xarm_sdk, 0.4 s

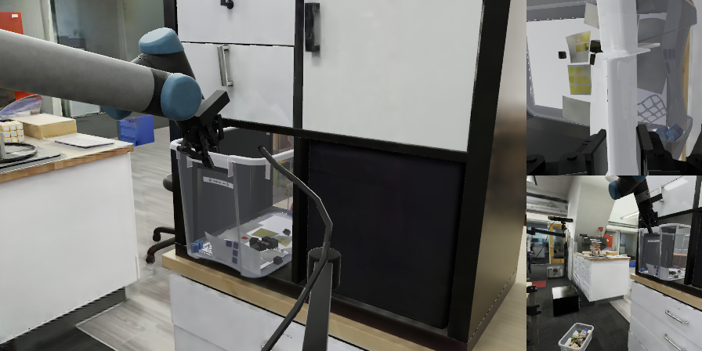R 735 30 275, 47 -1 -88, -88 2 -47, 16. Camera -113 -741 570, 77 57 -28, 59 -80 0
arm.set_servo_cartesian([734.7, 30.1, 275.2, -152.2, 0.2, -91.2])
arm.set_gripper_position(163)

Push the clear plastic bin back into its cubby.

arm.set_servo_cartesian([744.4, 30.9, 279.2, -151.9, 0.0, -91.1])
arm.set_gripper_position(0)
